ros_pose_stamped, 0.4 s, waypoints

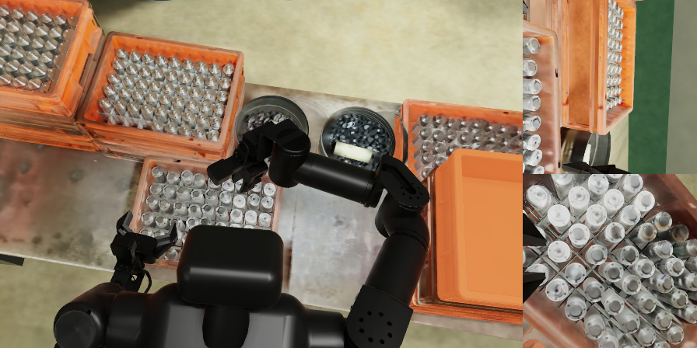R 378 30 185, -19 22 -95, 75 66 0, 26. L 259 233 233, 96 -13 -26, -13 -99 1, 107. Camera 5 -46 1314, 34 2 -94, 10 -100 1
right_pose: {position: {x: 0.3784, y: 0.0300, z: 0.1853}, orientation: {x: -0.409, y: -0.900, z: -0.063, w: 0.136}}
right_gripper: {position: 0.0262}
left_pose: {position: {x: 0.2595, y: 0.2330, z: 0.2333}, orientation: {x: 0.793, y: -0.049, z: 0.605, w: 0.042}}
left_gripper: {position: 0.1066}

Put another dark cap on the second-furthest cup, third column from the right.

right_pose: {position: {x: 0.4462, y: 0.0164, z: 0.2101}, orientation: {x: -0.501, y: -0.851, z: -0.084, w: 0.133}}
right_gripper: {position: 0.0270}
